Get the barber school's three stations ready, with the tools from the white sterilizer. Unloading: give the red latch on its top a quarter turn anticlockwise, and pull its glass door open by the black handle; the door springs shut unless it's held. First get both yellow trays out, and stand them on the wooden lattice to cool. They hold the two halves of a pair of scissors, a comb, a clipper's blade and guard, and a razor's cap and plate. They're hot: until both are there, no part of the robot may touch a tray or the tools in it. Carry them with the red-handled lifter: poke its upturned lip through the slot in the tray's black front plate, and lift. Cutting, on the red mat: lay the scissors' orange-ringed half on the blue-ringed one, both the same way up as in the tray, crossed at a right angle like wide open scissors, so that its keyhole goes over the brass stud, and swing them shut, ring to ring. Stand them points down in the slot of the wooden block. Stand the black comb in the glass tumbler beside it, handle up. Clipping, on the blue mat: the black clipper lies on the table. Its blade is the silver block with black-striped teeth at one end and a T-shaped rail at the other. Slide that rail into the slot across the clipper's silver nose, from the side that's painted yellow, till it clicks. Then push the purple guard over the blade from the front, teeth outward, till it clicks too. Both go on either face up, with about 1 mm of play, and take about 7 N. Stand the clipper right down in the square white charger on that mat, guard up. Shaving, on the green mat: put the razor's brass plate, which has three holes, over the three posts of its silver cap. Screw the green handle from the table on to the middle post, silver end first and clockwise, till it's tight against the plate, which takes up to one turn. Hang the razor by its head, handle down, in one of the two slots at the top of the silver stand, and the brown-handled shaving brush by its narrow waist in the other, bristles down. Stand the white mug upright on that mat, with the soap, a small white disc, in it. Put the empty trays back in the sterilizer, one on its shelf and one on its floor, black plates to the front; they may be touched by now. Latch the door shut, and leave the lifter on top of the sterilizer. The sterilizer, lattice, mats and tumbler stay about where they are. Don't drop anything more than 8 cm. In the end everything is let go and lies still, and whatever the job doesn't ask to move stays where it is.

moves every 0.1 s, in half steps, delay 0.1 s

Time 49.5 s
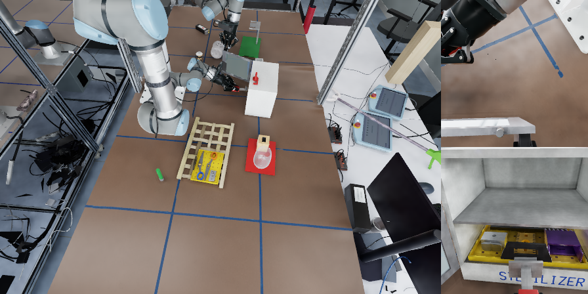C555 R530734530586550492491500400021 L511704585480596482416493553013

hold
R504498502498504498490
R510498501498508498490
R516498502498510498490
R520498502500512498490
R522500502500512500490
R522500502500510500490
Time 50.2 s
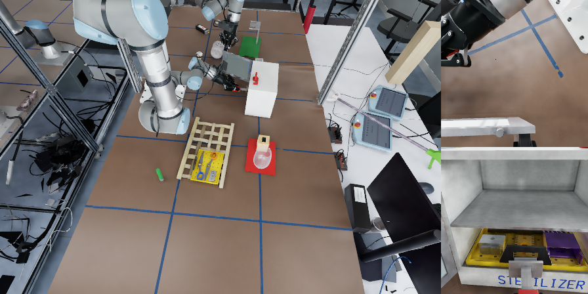C555 R532734531586549489487499401021 L511704585480596482416493553013

R518500500500510500490
R516500500500508500490
R514500501500508500490
R512500501500506500490
